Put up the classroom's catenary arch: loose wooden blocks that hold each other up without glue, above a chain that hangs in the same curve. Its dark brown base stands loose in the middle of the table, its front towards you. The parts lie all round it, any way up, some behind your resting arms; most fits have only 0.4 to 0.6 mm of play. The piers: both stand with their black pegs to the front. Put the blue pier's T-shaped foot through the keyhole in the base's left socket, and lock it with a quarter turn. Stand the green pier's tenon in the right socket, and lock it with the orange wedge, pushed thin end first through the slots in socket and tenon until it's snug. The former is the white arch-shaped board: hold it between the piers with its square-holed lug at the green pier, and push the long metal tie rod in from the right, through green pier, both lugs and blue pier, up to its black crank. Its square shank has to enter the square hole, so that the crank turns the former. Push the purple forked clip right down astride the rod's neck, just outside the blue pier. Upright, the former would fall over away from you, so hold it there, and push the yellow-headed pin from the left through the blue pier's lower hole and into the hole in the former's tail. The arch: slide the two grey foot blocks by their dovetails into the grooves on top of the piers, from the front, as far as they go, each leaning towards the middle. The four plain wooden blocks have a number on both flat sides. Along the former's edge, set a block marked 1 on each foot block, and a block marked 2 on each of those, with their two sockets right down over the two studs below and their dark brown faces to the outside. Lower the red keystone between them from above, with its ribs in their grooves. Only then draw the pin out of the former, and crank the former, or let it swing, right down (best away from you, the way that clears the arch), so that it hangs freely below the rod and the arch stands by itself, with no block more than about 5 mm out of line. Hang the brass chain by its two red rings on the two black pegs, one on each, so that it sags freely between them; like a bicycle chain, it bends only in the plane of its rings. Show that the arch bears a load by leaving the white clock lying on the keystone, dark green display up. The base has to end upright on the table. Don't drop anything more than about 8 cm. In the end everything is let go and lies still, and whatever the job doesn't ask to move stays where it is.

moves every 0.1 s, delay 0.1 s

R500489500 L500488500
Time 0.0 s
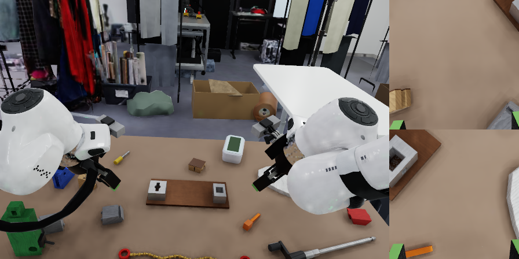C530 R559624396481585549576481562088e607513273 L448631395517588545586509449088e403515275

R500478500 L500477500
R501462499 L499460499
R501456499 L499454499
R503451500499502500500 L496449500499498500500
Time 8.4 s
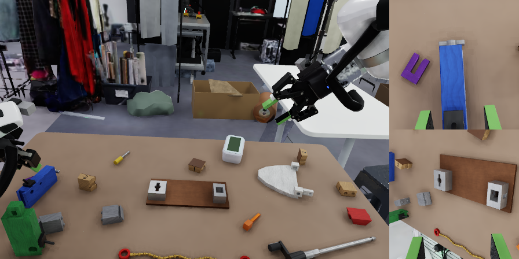C530 R559583415429570507570571504060e607514292 L397624398510586550598499481048e395517264

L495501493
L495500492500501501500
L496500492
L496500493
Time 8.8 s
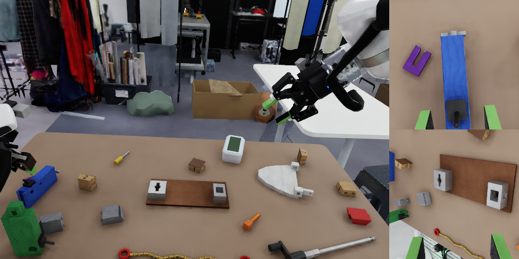C530 R559583415429570507570571504060e607514292 L396624395510586549598500480048e394518261

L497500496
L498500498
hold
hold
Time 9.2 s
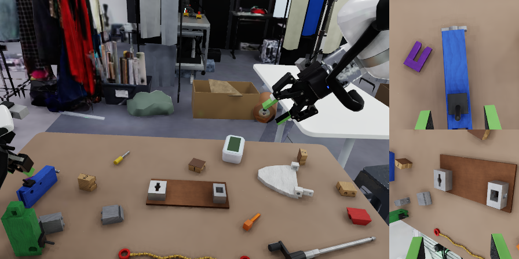C530 R559583415429570507570571504060e607514292 L395624394510586549598500480048e394518259

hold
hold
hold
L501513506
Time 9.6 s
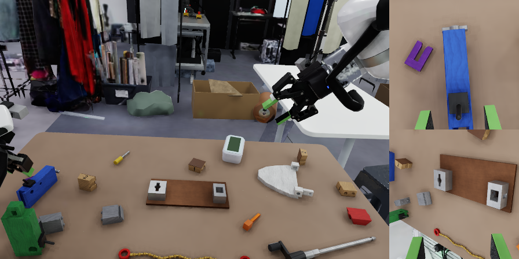C530 R559583415429570507570571504060e607514292 L395624394510586549598500480048e394518260

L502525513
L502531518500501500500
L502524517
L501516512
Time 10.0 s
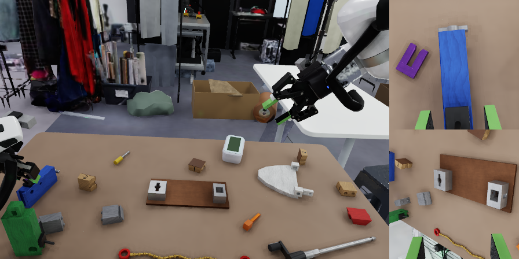C530 R559583415429570507570571504060e607514292 L396634398510587549598501480048e393516271

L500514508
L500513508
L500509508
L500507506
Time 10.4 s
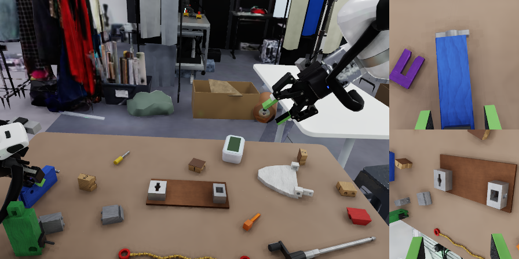C530 R559583415429570507570571504060e607514292 L396639401510587549598500479048e392516280

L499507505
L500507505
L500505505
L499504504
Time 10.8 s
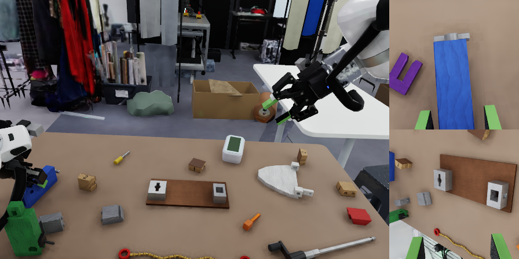C530 R559583415429570507570571504060e607514292 L397641403511587549598500479048e392517284

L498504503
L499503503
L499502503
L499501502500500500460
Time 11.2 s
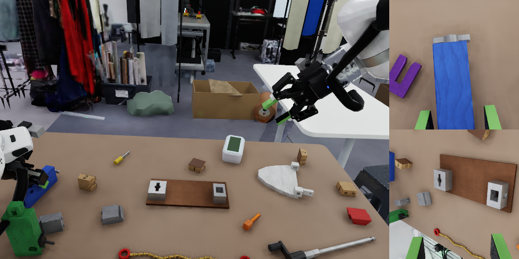C530 R559583415429570507570571504060e607514292 L397643403511587549598500479048e392517286

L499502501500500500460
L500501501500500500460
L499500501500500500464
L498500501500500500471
